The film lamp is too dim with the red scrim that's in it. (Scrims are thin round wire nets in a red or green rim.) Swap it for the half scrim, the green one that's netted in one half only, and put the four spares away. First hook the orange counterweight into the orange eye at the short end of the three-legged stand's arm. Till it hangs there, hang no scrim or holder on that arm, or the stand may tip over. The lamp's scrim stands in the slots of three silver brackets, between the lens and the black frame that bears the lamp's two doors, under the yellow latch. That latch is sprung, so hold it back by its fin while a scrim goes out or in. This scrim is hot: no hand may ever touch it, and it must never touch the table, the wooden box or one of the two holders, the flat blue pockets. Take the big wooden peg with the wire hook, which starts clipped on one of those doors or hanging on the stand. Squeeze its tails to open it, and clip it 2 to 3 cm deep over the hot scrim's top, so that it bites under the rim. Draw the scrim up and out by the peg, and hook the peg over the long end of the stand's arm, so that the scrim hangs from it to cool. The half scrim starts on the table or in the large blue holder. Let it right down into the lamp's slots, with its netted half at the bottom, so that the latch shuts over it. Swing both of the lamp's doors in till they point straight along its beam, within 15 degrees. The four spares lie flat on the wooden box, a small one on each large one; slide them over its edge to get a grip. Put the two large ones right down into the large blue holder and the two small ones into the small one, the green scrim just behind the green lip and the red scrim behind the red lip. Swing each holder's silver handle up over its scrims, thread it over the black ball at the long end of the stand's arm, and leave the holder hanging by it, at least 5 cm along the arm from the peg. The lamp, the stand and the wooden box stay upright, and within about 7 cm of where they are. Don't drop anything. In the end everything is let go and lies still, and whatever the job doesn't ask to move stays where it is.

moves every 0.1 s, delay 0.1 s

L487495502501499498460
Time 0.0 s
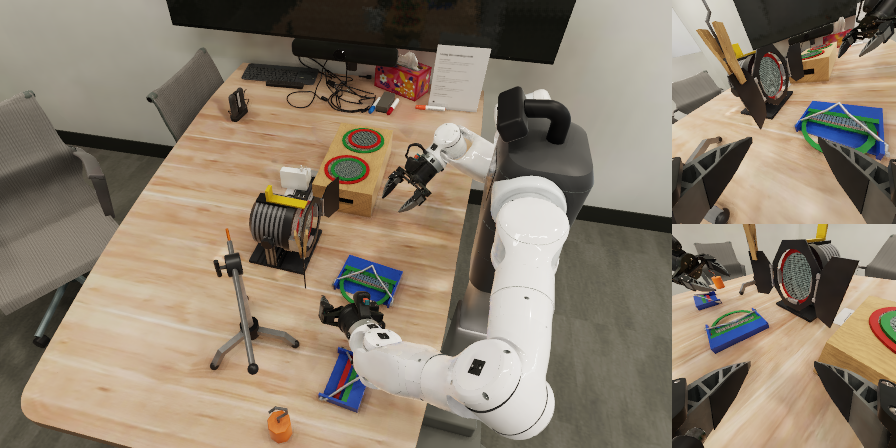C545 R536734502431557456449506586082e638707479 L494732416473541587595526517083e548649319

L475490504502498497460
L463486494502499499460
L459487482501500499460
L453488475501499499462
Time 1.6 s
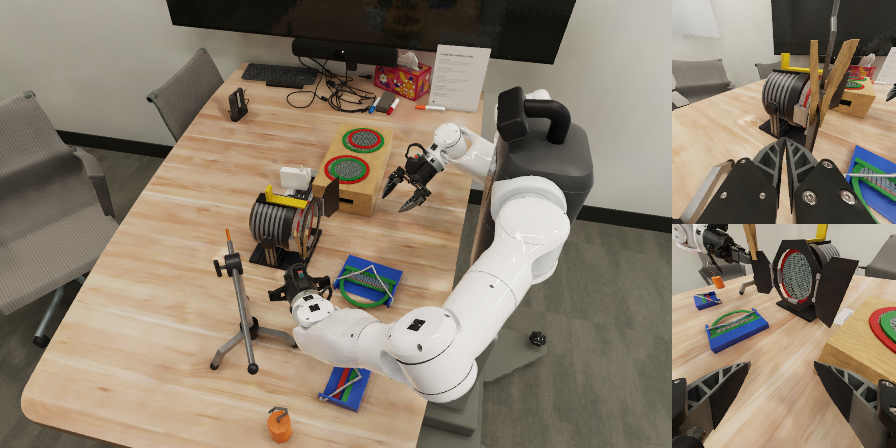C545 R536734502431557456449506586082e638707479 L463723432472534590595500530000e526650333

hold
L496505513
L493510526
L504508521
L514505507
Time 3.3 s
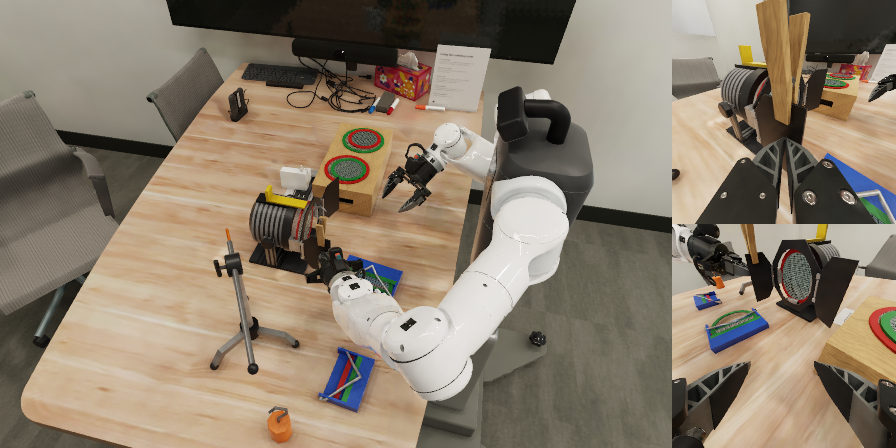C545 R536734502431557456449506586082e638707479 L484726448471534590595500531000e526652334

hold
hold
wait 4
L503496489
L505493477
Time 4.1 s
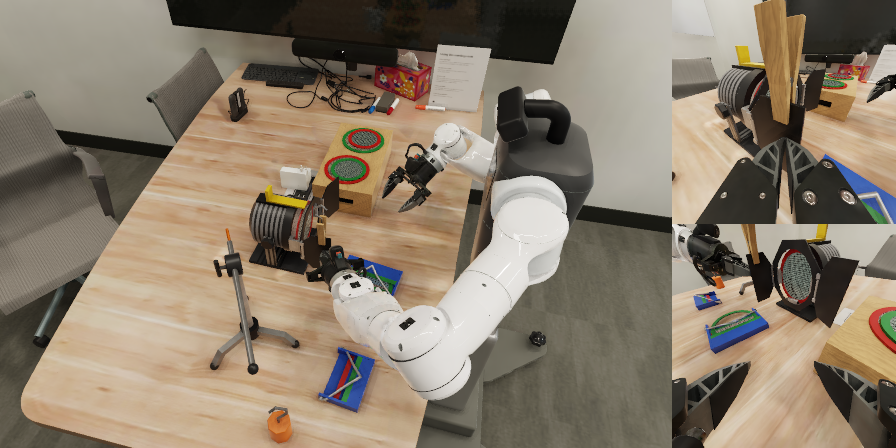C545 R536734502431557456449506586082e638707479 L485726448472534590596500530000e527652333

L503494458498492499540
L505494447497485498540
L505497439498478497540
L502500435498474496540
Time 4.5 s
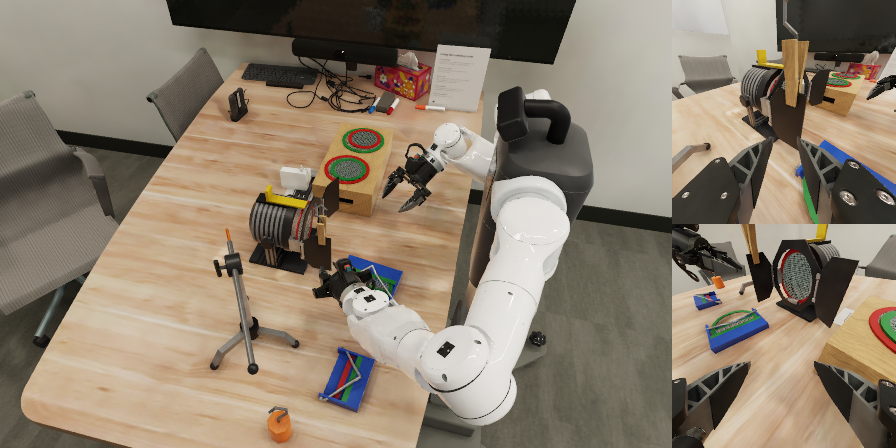C545 R536734502431557456449506586082e638707479 L487723431460536584590500543036e541649323

L502506433498472496532
L500508434498471498517
L499511435499471498505
L497513436499471498500
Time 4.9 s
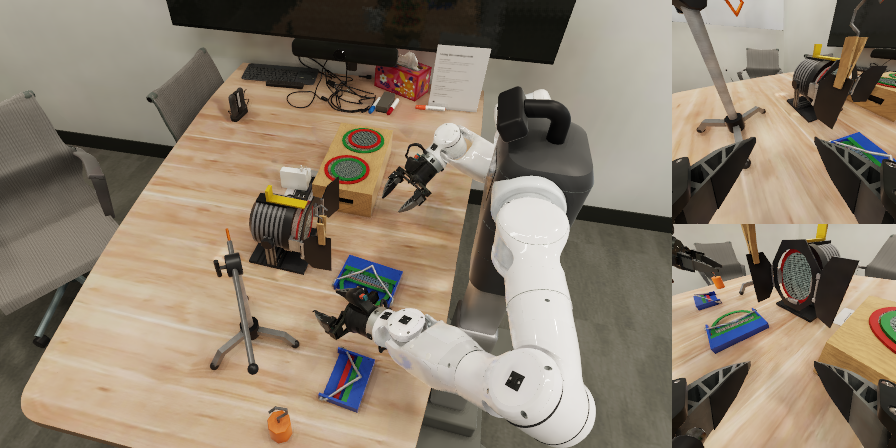C545 R536734502431557456449506586082e638707479 L486724407435540564570499572074e560647314

L495517436499470498500
L494518438499470499500
L492520440499472499500
L491521442499473499500
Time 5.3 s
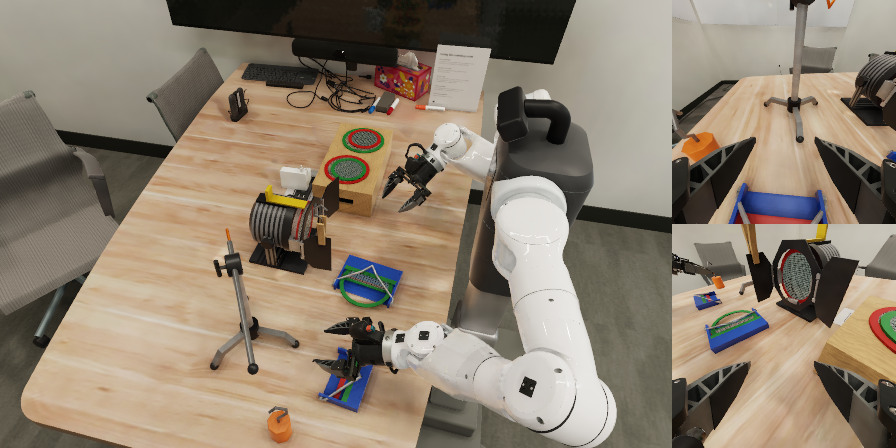C545 R536734502431557456449506586082e638707479 L482730378412541525527499596074e564647314

L490520446499474499500
L489519450499475499500
L489516456499478500500
L490514461499481500500
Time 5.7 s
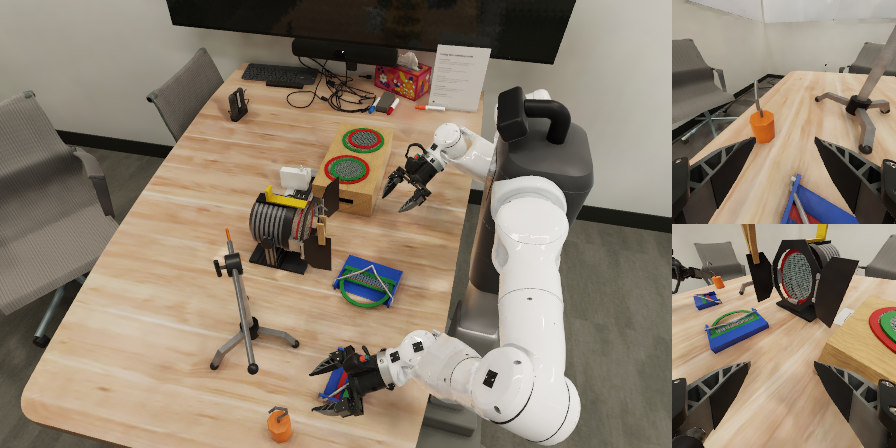C545 R536734502431557456449506586082e638707479 L477738355410542490489499599074e554649316

L495509478499490499500
L498503494
L500501497
L500501497
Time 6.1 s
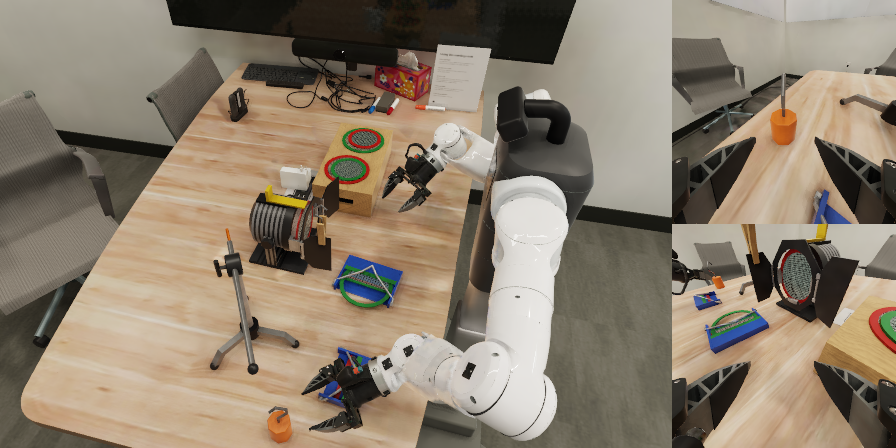C545 R536734502431557456449506586082e638707479 L475741349412542479477500597074e549650318

L500501497
L500501497
L500500498
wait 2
L490506496499501500500
L479512493499502500500
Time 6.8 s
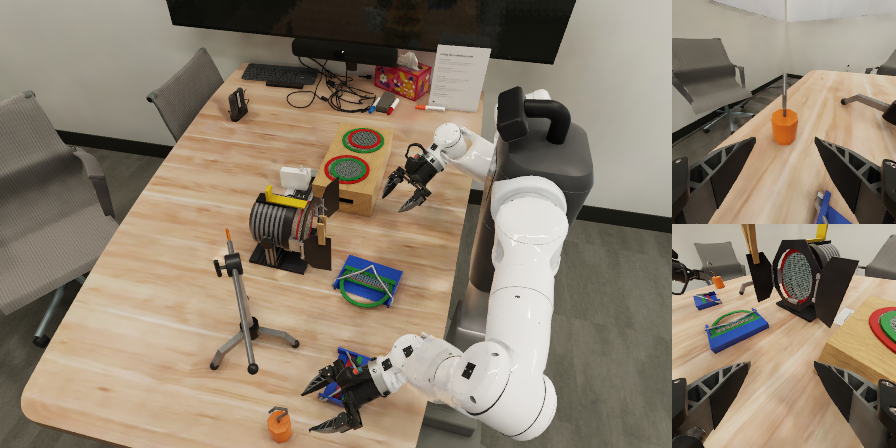C545 R536734502431557456449506586082e638707479 L475741348412542479477500597074e548650318

L472513494
L472512494499502501500
L474510496
L476510495
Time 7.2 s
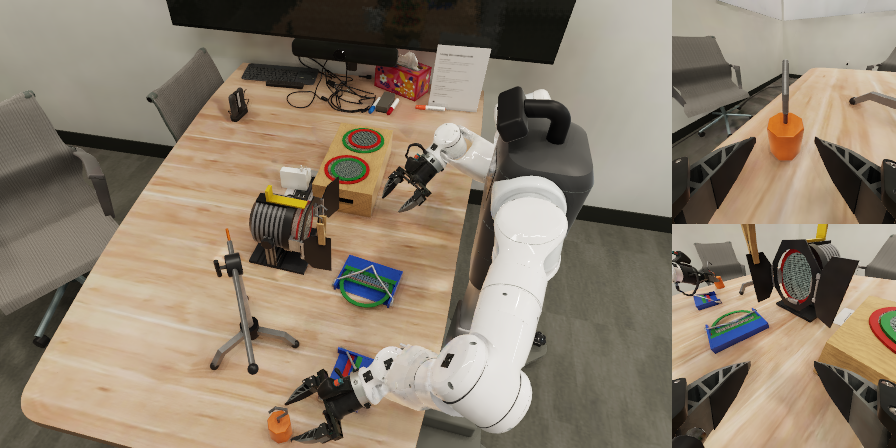C545 R536734502431557456449506586082e638707479 L465747345412542480479501598074e541652322

L479508497
L482507498
L491504499e499506502
L497500501e503504499
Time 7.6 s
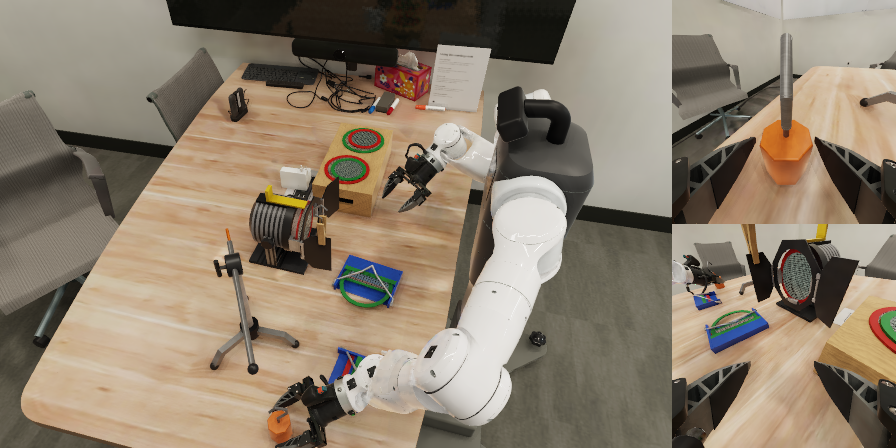C545 R536734502431557456449506586082e638707479 L457750343411542481479501598074e536654325

hold
hold
hold
hold
L500500500500500500460
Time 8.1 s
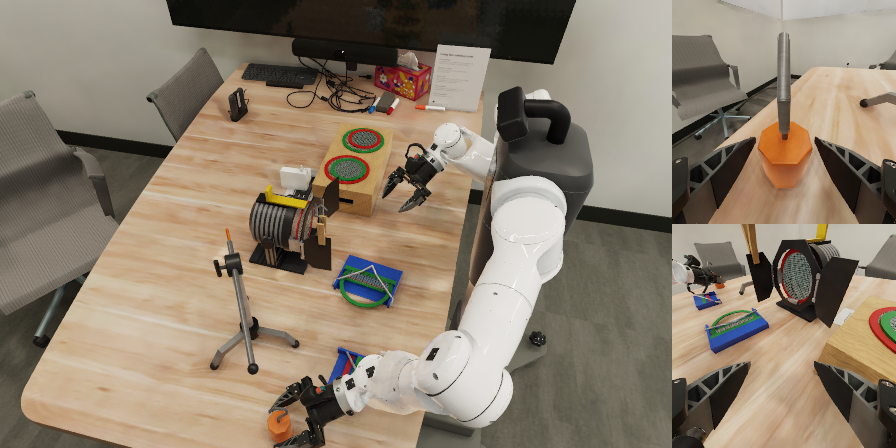C545 R536734502431557456449506586082e638707479 L457750343411542481479501598074e537654325

L500500500500500500460
L500500500500500500464
L500500501500500500477
L500500501500500500477
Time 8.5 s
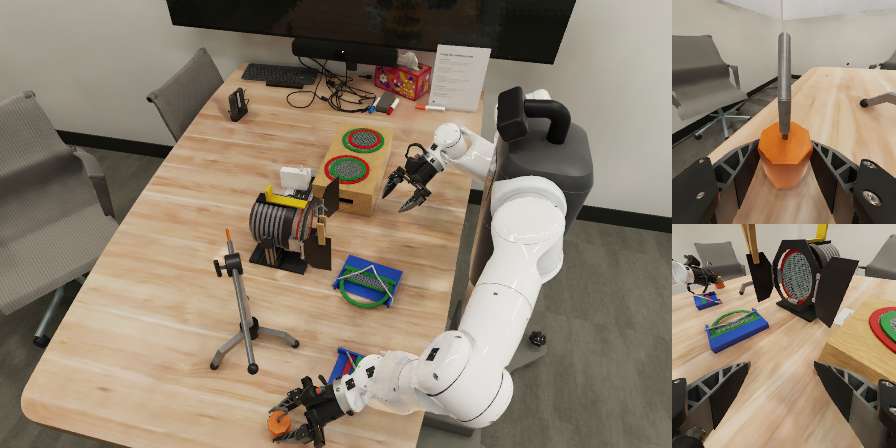C545 R536734502431557456449506586082e638707479 L457750343411542481479501598048e538654325

L500500500500500500477
L499483502
L499467504501500501490
L494457521503501504490
L492459538504502505490
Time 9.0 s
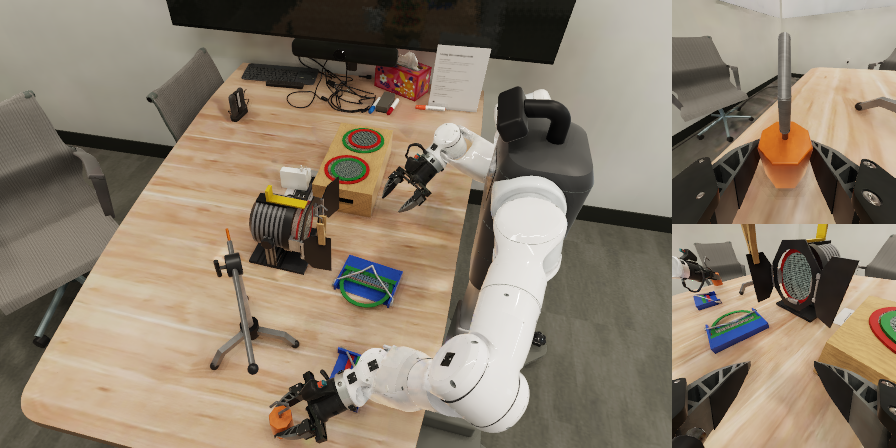C545 R536734502431557456449506586082e638707479 L458744345412543480479502598048e541651322

L493466554504506504490
L495471558503507502490
L497476561502508501490
L496477564501509501490
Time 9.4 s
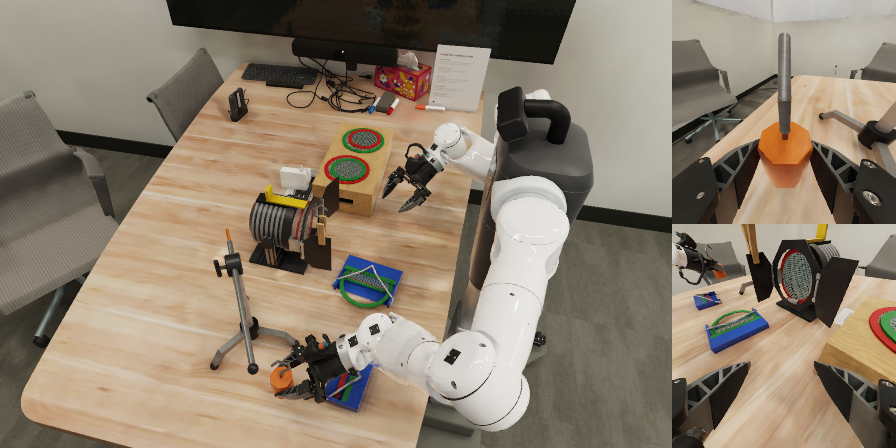C545 R536734502431557456449506586082e638707479 L458734361411543486484499599048e541650322

L495479563500509500490
L494479563500508500490
L492478562500506501490
L490477562501506501490
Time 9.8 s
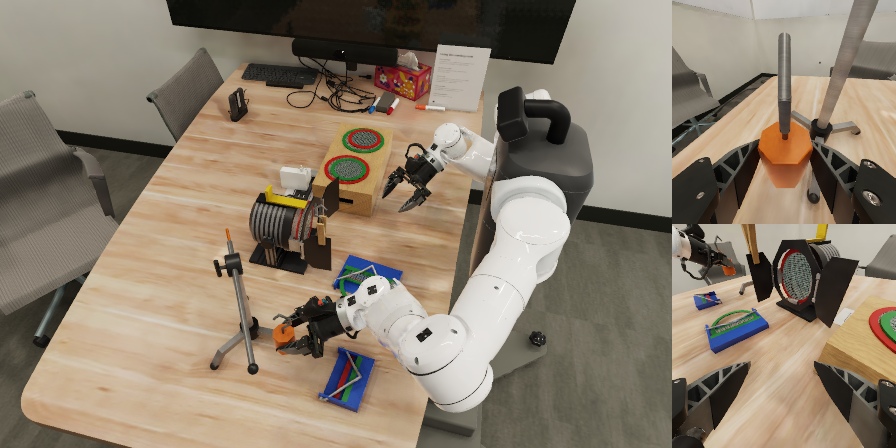C545 R536734502431557456449506586082e638707479 L458728388411545495495501600048e530650331

L486474558501505501490
L483472553500503502490
L478470546501500503490
L476469542501499503490
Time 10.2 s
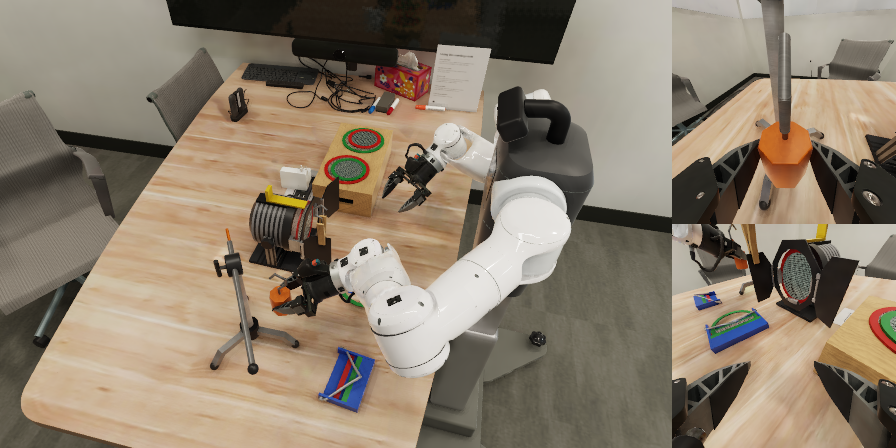C545 R536734502431557456449506586082e638707479 L454721409412547499500502600048e518649343

L473466534501497504490
L472466530502495504490
L472467523502494504490
L473467520502495505490
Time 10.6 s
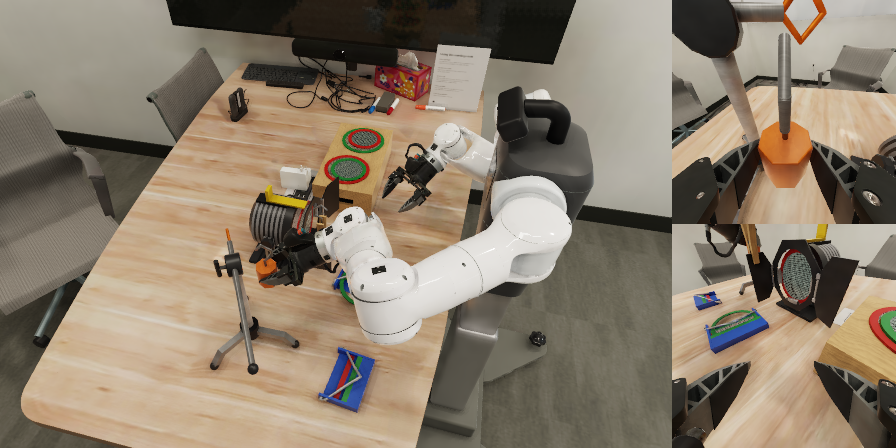C545 R536734502431557456449506586082e638707479 L446711421411545494494502600048e511647355

L482477511501497504490
L492488505e498493506
L496494501
L496492502
